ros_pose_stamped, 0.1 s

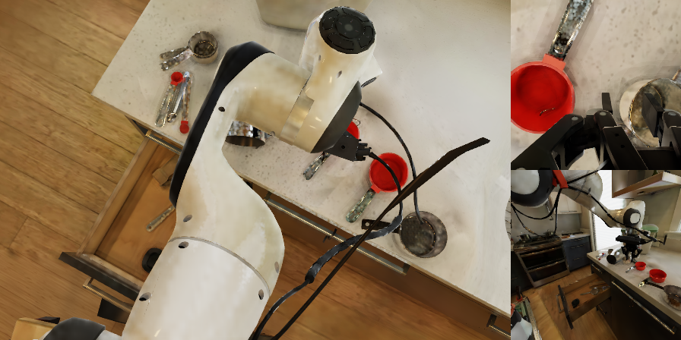R 667 -215 42, -2 2 -100, 8 100 2, 30. Camera 384 -175 884, 19 4 -98, 23 -97 1
pose: {position: {x: 0.6666, y: -0.2148, z: 0.0419}, orientation: {x: -0.041, y: -0.999, z: -0.010, w: 0.010}}
gripper: {position: 0.0295}

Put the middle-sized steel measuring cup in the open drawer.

pose: {position: {x: 0.6687, y: -0.2150, z: 0.0371}, orientation: {x: -0.054, y: -0.999, z: 0.001, w: 0.002}}
gripper: {position: 0.0301}
